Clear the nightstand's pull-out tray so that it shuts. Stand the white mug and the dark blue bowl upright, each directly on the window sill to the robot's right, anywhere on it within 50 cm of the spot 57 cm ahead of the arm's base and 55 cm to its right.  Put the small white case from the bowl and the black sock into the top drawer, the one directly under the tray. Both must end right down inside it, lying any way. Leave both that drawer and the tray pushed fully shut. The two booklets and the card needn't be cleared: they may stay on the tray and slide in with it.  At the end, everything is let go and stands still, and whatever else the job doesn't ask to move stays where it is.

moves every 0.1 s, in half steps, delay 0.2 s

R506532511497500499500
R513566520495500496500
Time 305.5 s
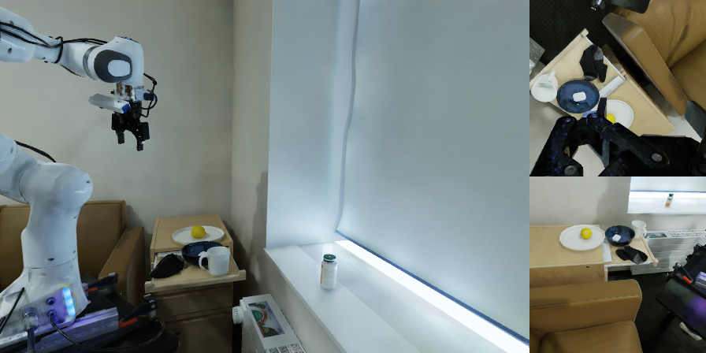C508 R381515499484595526411474538085e345469372

R523612538492500493500
R531646549489498492500
R537668555485498490494
R540676558485496490494
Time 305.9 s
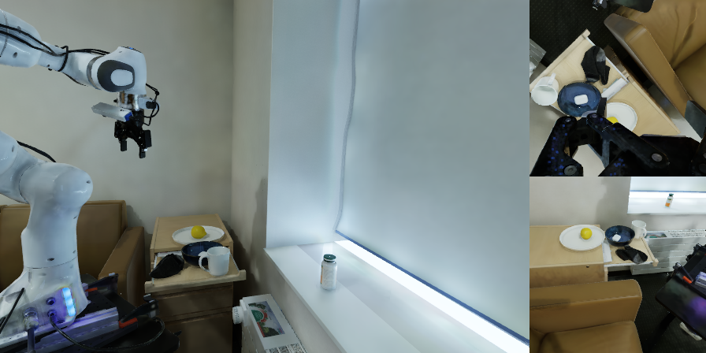C508 R382524501485596524411476539085e346467375

R542678557484496488494
R545678558484496488500
R545676558484496488500
R546676559483496489500
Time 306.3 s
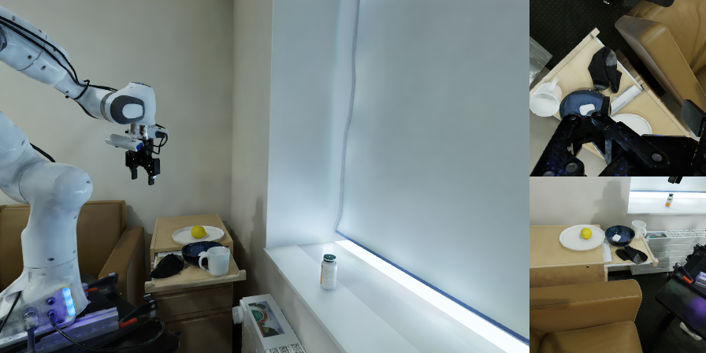C508 R387550509488598518411482541078e351458389

R547678561483496489495
R548680563484496491495
R546678568484498491494
R545676574485500492500
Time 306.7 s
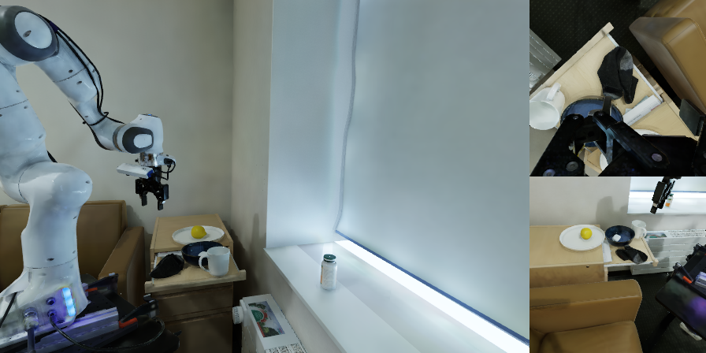C508 R392575516494599511409490540074e360451413

R539658572485500494500
R535644568488502495500
R529612557492502498500
R526584547495502498500
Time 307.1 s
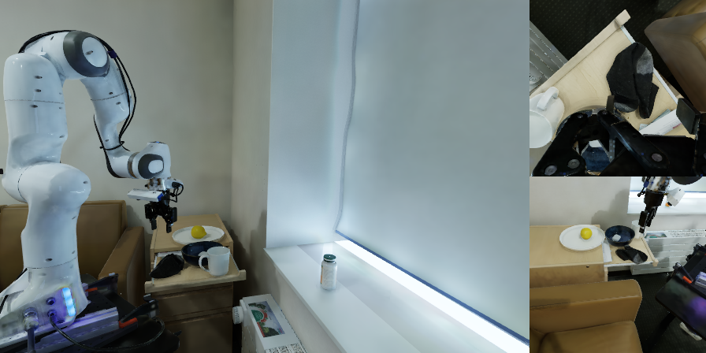C508 R397600522499600503408498539070e373453440

R522548536
R519522526
R515506519
R512498514
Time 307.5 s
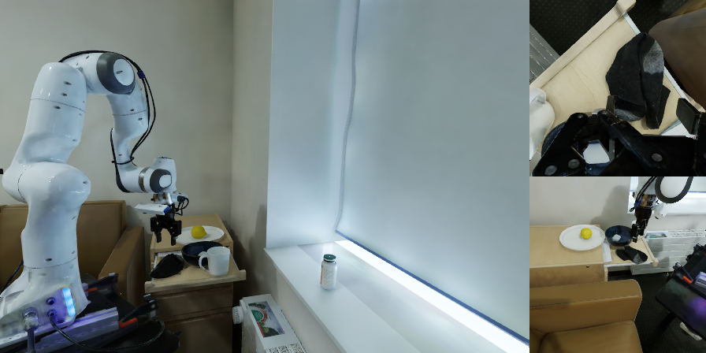C508 R399613527498600499408499540070e381460455

R510496510
R509496509
R508498507
R505498504
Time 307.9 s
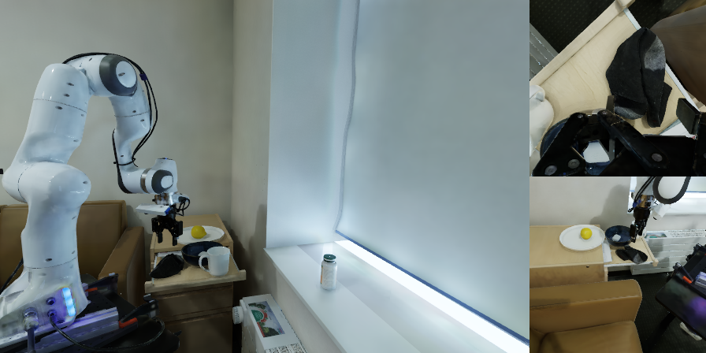C508 R400613529499600499408499540070e382460456

hold
hold
hold
hold
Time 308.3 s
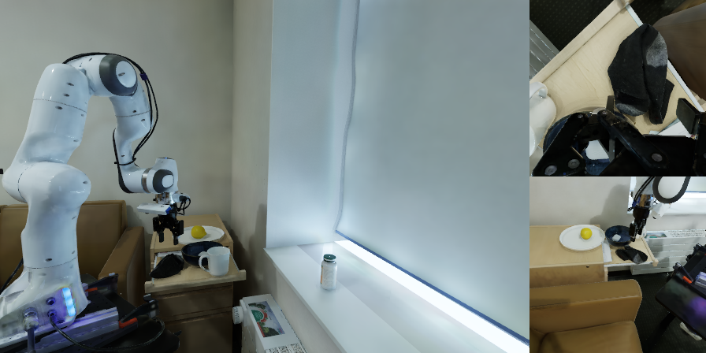C508 R400613529500600500408500540070e382461456

R500532504
R499560507501502497500
R499584507
R498596505
R499588507
R502578508
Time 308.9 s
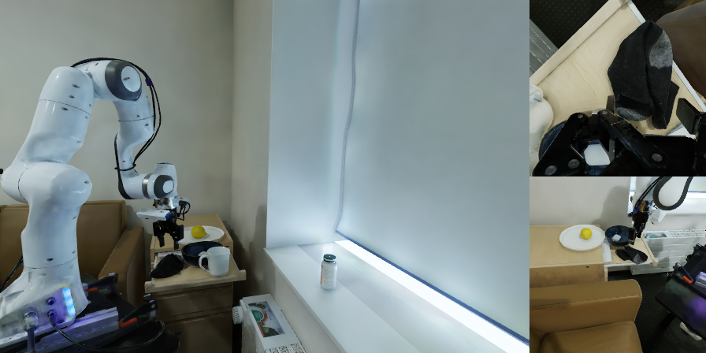C508 R400619530501600500409501541070e384464461

R502558508
R502542508
R501524506
R501510506
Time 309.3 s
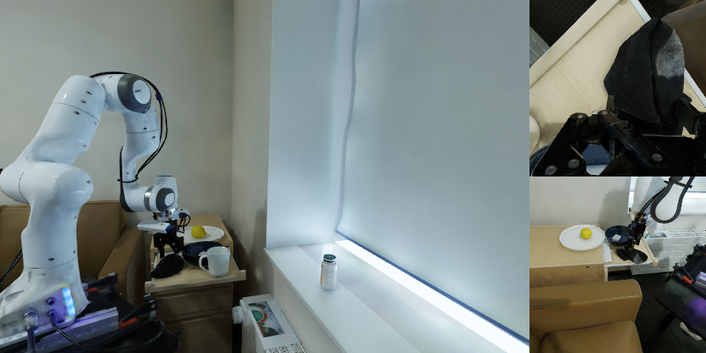C508 R400631530501600500409501541070e387470470

R502502504
hold
R501498502500500500460
R501498502500500500460
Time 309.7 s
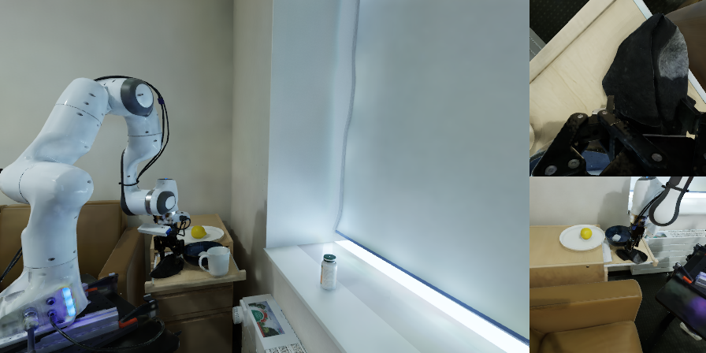C508 R400633530501600500409501541070e387473472

R500498500500500500460
R500498500500500500460
R499498498500500500460
R499498498500500500462
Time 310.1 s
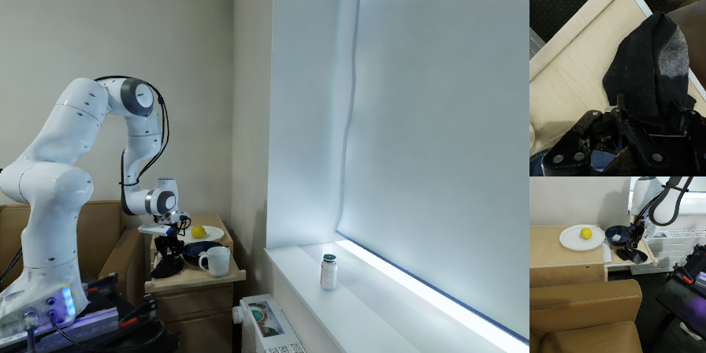C508 R401633531501600500409501541043e387473472

R499498498500500500470
R499498498500500500479
R499498498500500500488
R499498498500500500489
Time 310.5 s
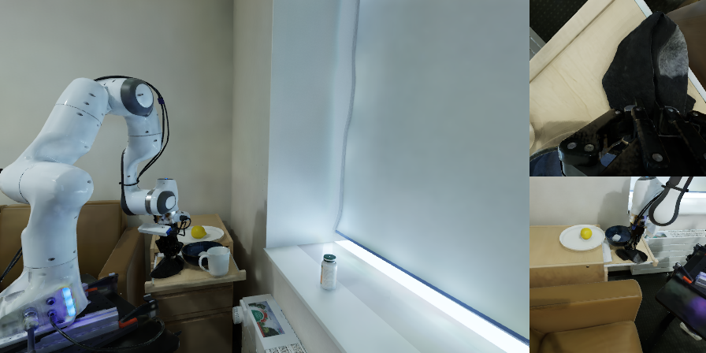C508 R401633531501600500409501541012e387472472

R499498498500500500489
R499466498
R499434498
R497388506
R491352509499498503490
R480340531501496502490
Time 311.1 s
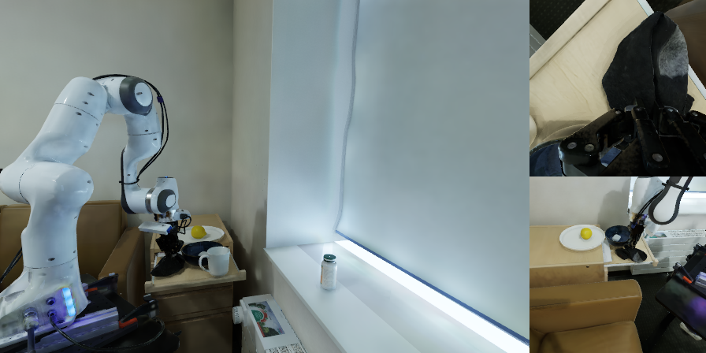C508 R401630532501600501409501541011e386471470

R475340550505492502490
R467368577507488501490
R461396603510486501490
R455426622510484501490
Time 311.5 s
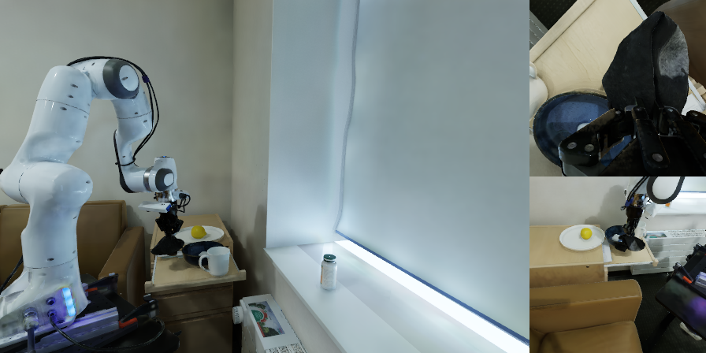C508 R399609540503600504408501540011e381462459

R451446636508484502490
R449462646508484502490
R450474655508484502490
R453488660510484501490
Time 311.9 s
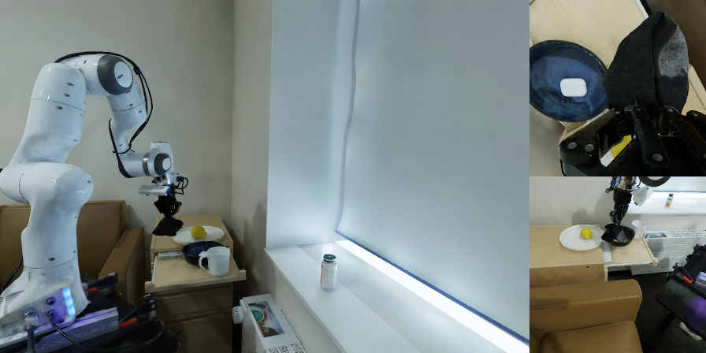C508 R393595557504599512406500533011e378460457

R455498664510484501490
R455508665509482500490
R456514667509484500490
R456524670511484499490
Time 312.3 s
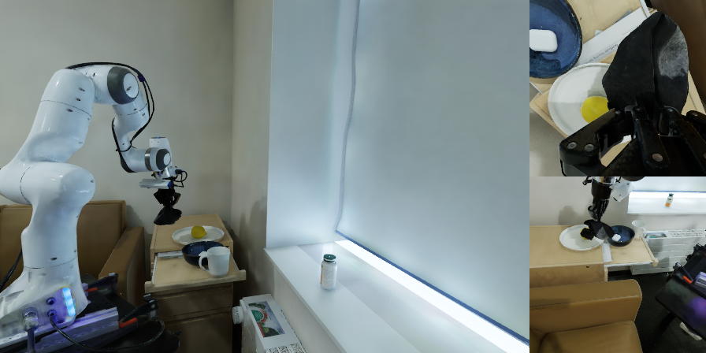C508 R385590579503598520403498526011e378466466

R457532672511484499490
R459540672510484497490
R462546673510484497490
R467568661510484497490
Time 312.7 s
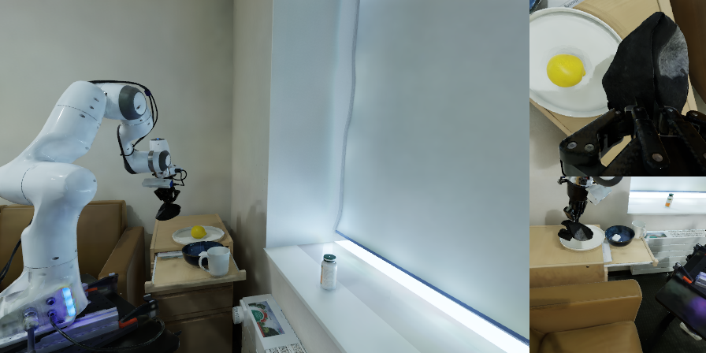C508 R378591602502596528402497518011e377477479

R470590650510484497490
R483612616507488496490
R492622591505490497490
R501614561503494496490
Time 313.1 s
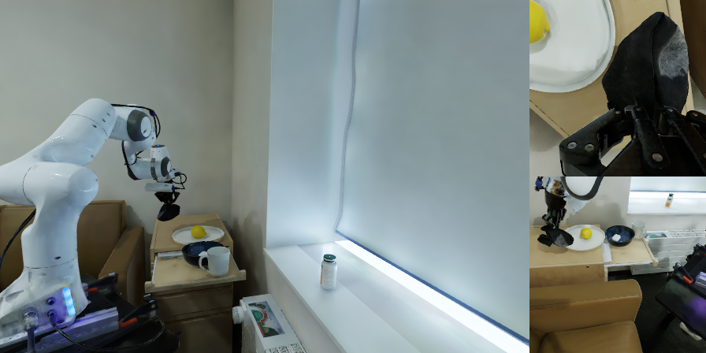C508 R371599622501594534401497511011e375493491

R506598545504494498490
R509572534
R508552527
R510530522
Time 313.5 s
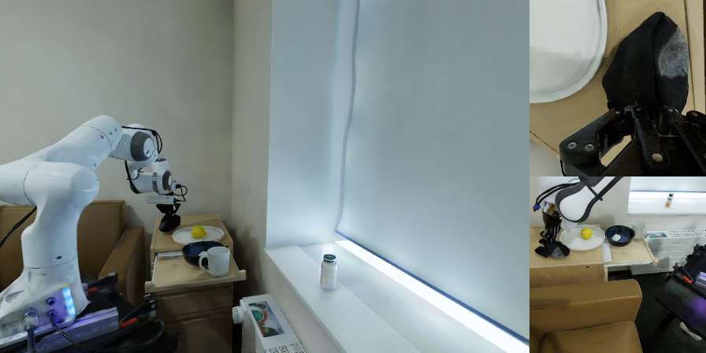C508 R369615629501594534400498509011e374509498

R507516517
R508508514
R507506512
R507508510
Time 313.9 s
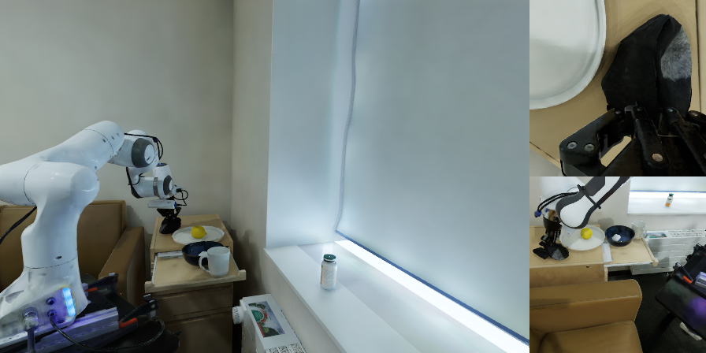C508 R369619630501594535400498509011e373514500

R507510508
R506510506
R505508504
R502506504
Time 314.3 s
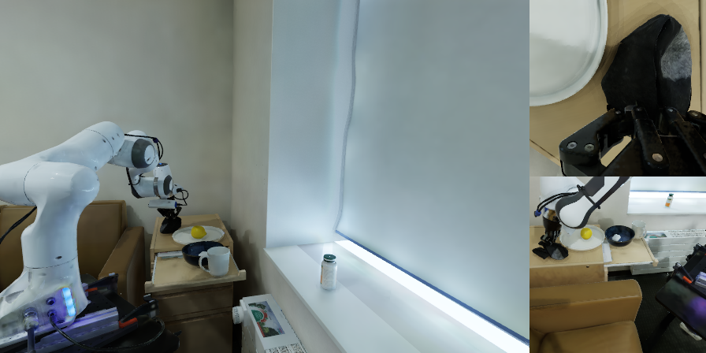C508 R370619631501594535400498508011e373515500

hold
hold
hold
hold
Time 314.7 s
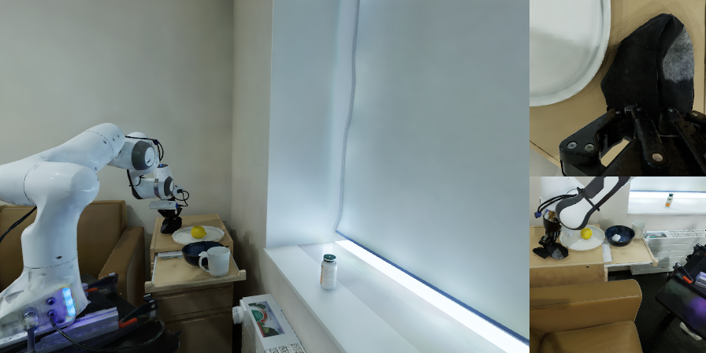C508 R370621632501593536400499507011e373516500

hold
R499498498498502501539
R499498498498502501539
R499498498498502501538
R499498498498502501529
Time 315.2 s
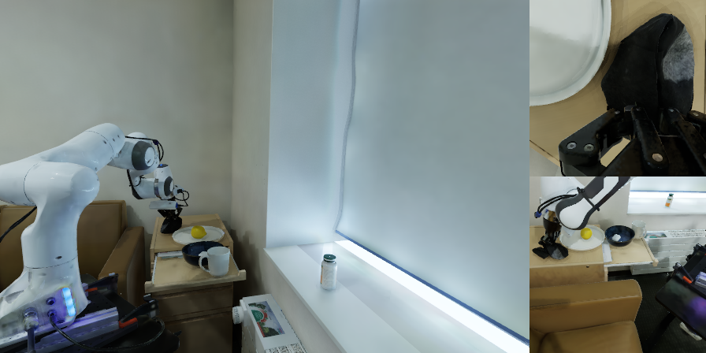C508 R370620632501593536400499507017e373516500

R500468487498502501520
R497436474498502501511
R516408441496508502500
R534390404493514504500
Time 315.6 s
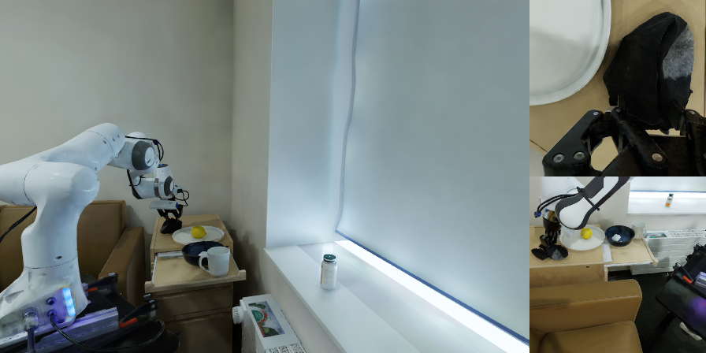C508 R371619632501593536400498507049e374515500

R566404362489524506500
R590424330487532509500
R602446310485538510500
R604458302486540512500
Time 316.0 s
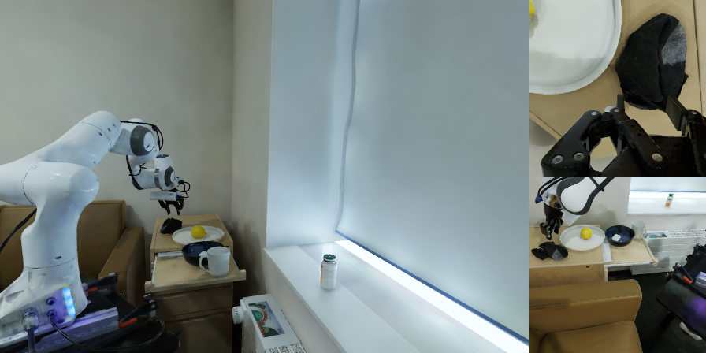C508 R376607626502594535401497514050e376502495

R599460301486540512500
R593460302488540511500
R587462305488540511500
R587466307488540511500
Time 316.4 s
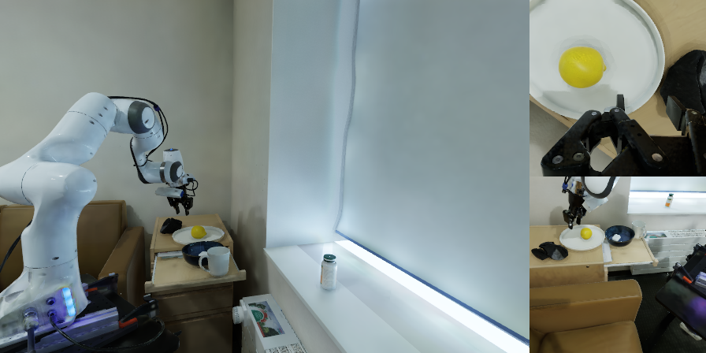C508 R394601605504596529406494533050e381484484

R584474311488540511500
R585480313490540510500
R584488315490540510500
R584492320490542510500
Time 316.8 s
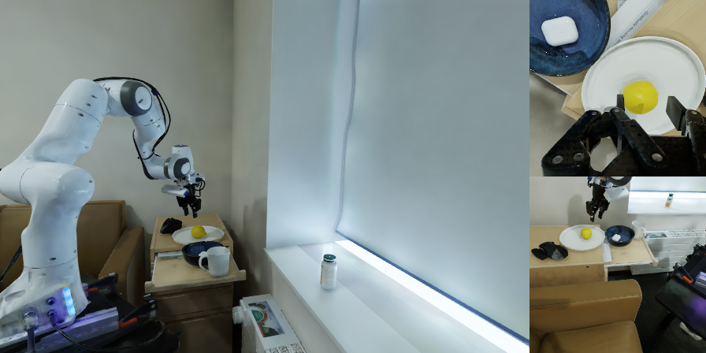C508 R411598582504597522415492552050e385472472

R582500324490540510500
R581504326490540510500
R578512330491540512495
R578516333491538512495
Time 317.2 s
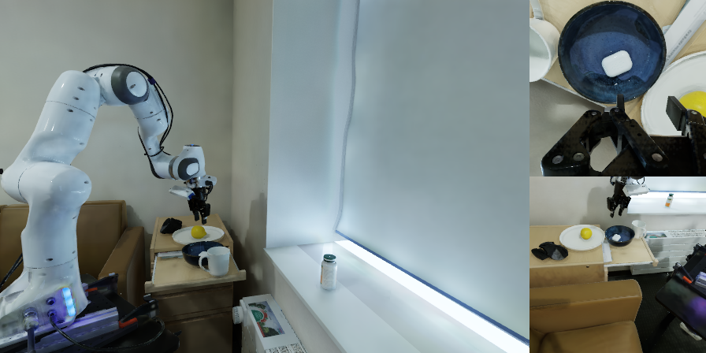C508 R428599559503599516428491569050e388466463

R576518338491536512500
R575518341490534510500
R562514359490530510500
R549512376490526510500
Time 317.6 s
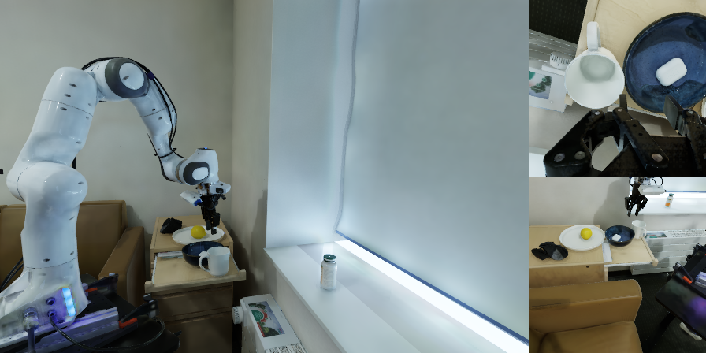C508 R445603537502599511446491583045e391464457

R525506404492518511500
R512502425494514510500
R494498451497506506500
R483496468498502505500
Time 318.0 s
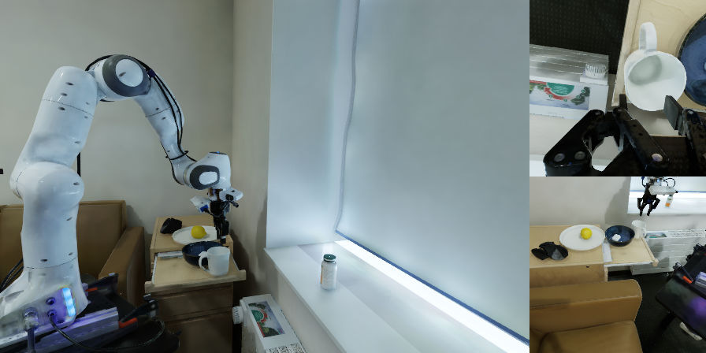C508 R456606520500600507459493591045e395463454

R475494479
R474494482
R474494482
R474494482
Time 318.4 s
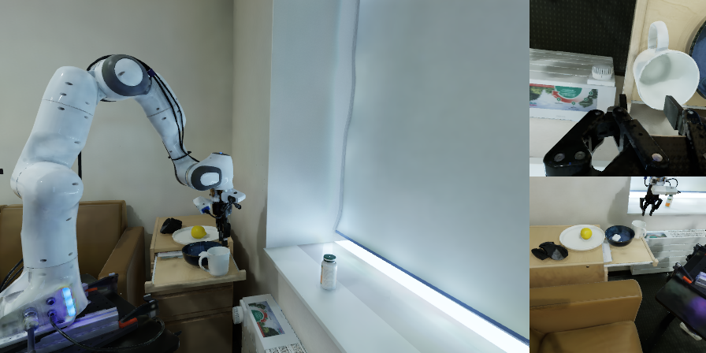C508 R458606518500600507461494592045e395463453

R478492485
R483492489
R492492493
R496496497
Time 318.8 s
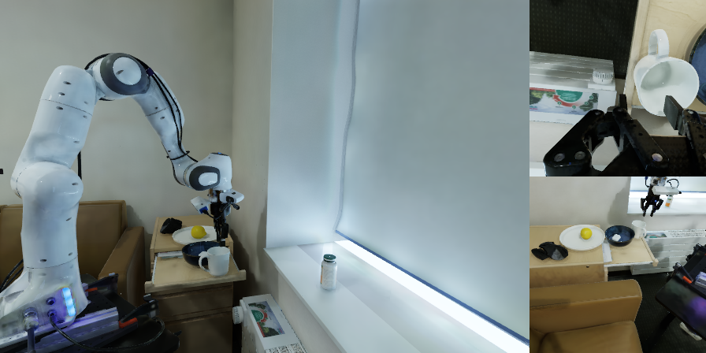C508 R456606516498600506461493592045e395463452

hold
R501504502
R504504503
R504504503
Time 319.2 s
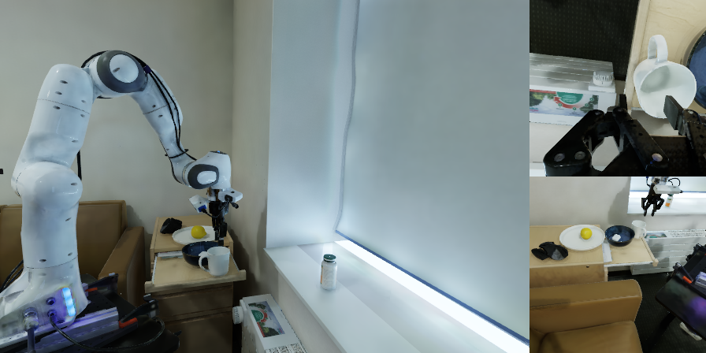C508 R455605515498600507461493592045e394462450

R504504503
R504504503
R504504503
R504504503
R504504503
R504504503
R504504503
R504502503
R505502504
R505500504
R504500503
hold
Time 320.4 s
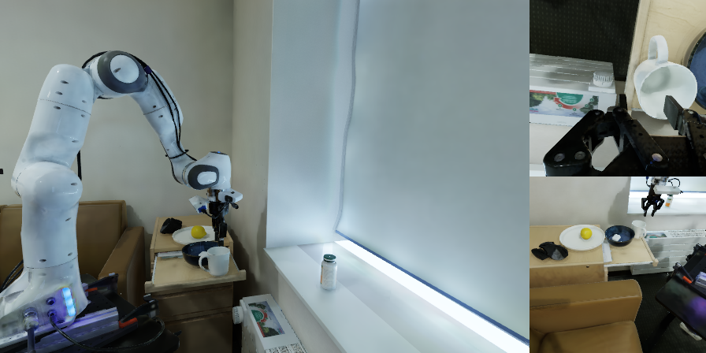C508 R455605515497600506461493592045e394462451

hold
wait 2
R503530505
R508560511
R509584516
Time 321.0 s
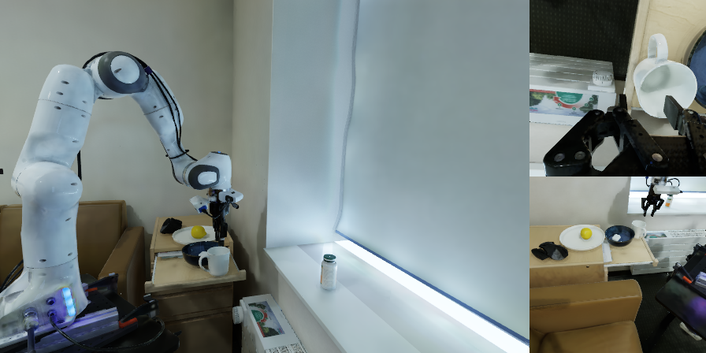C508 R455605515497600506461493592045e395462451

R510596518
R507590517
R506578515
R508558514
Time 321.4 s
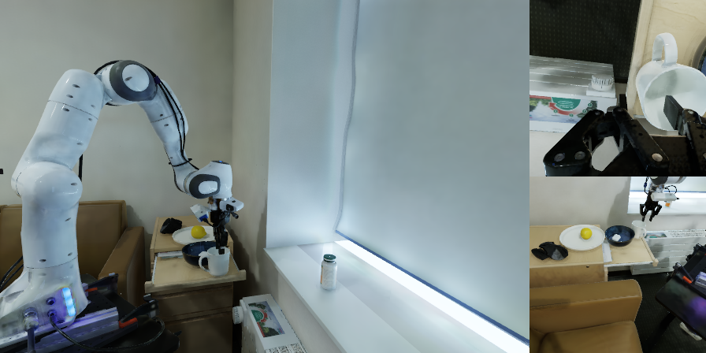C508 R455616516497600506461494592045e399467456

R507542512
R506522511
R505510509
R505502509
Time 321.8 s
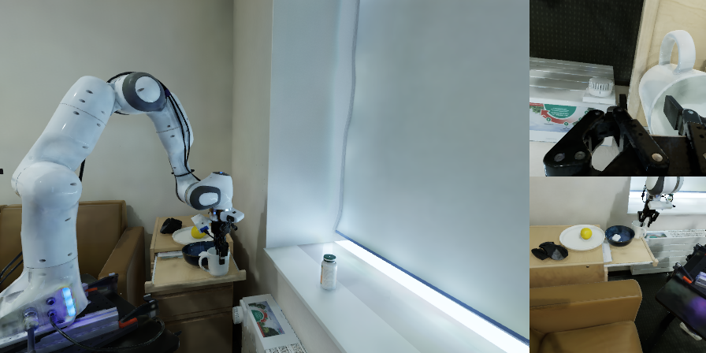C508 R455625517497600505461494592045e403472461

R504498507
R503498505502498499460
R500498504502498499460
R500500504502500499460
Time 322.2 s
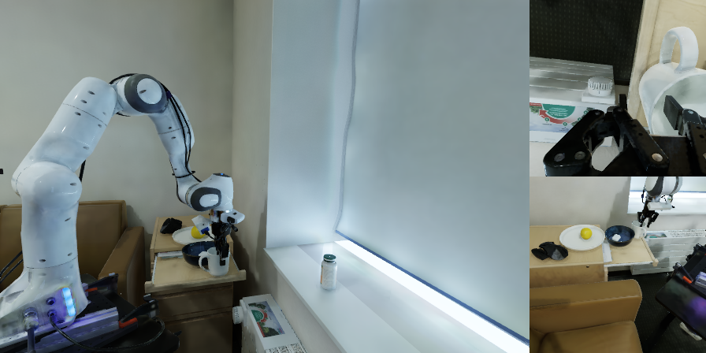C508 R456626517497600505461494592043e404473462

R499500503502500499468
R500500500502500499477
R499500498500500500486
R499502498500500500494
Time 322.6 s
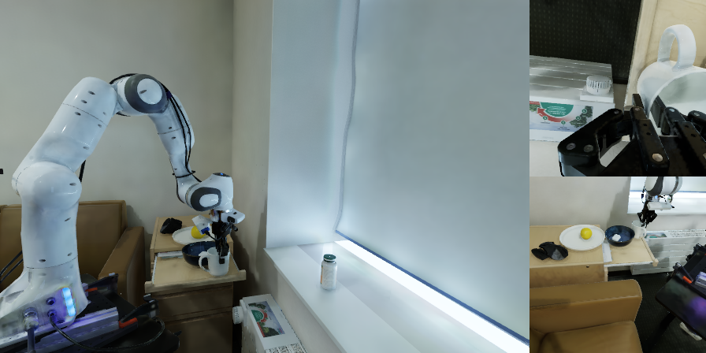C508 R456625518497600506461493592010e404473462

R499502498500500500494
R499502498500500500494
hold
R498468496
R498432496
R510396472499502498494
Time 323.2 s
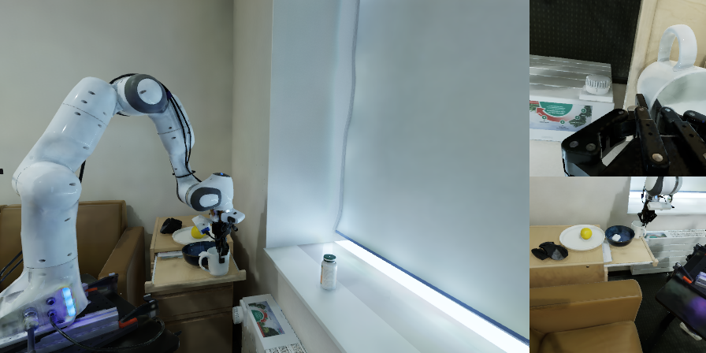C508 R456625518497600506460493592006e404473461

R517364443498504501494
R532374396498508501494
R542396359496508502494
R546426334496510502494
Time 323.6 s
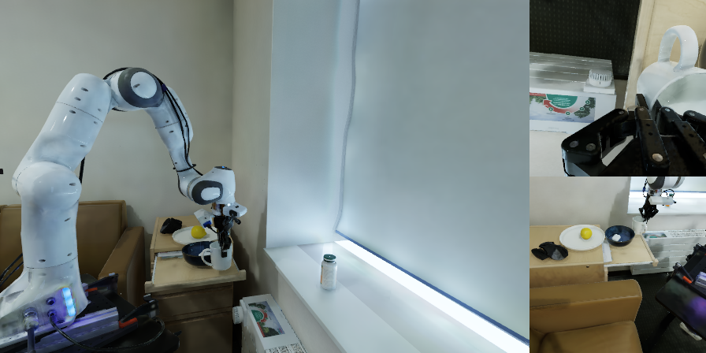C508 R460617516498600508462492592006e402469457

R545446328496510502494
R545454332496510502494
R544454342499510503494
R551452351499510503494
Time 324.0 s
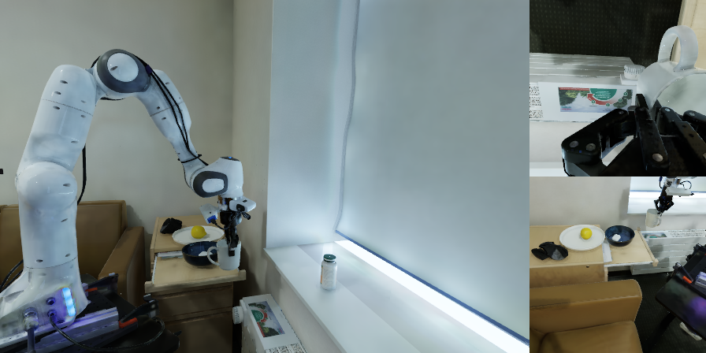C508 R470609494499600507468493594006e399462446

R560450358502510504494
R574450369502512504494
R586450378502512504494
R606450393502512504494
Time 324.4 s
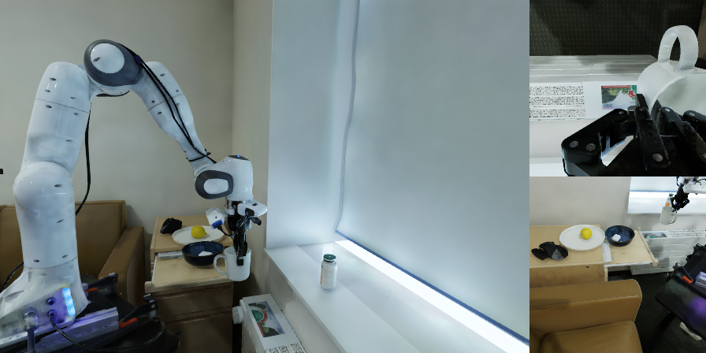C508 R480606470500600505474495596006e401461439

R618454404502512504494
R635462418502512504494
R647468427502512504494
R658474439500512504494
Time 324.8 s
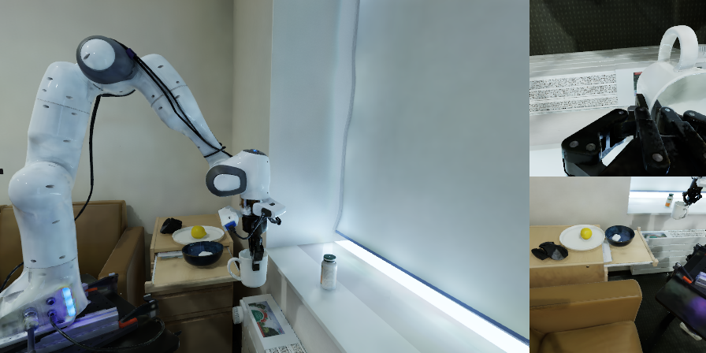C508 R495600451500600506481494598006e404462434

R666476449500512504494
R673476458500510504494
R678476463500510504494
R681476465500510504494
